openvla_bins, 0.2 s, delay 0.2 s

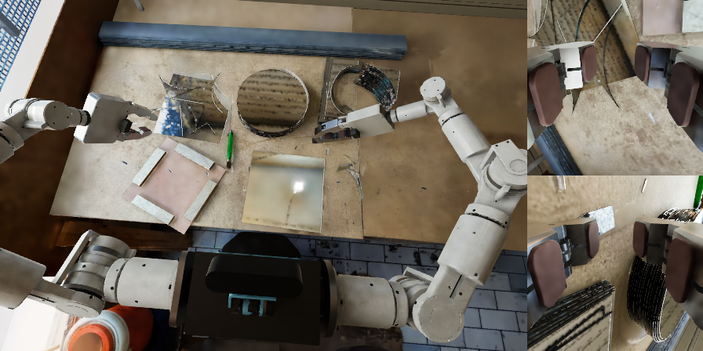R 249 -173 1170, -74 13 66, -66 -32 -67, 50. L -449 -205 1069, 29 -13 95, -51 82 27, 51. Camera 1088, 1 -31 -95

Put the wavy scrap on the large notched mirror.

137 128 128 128 129 131 127 128 128 128 128 128 128 128
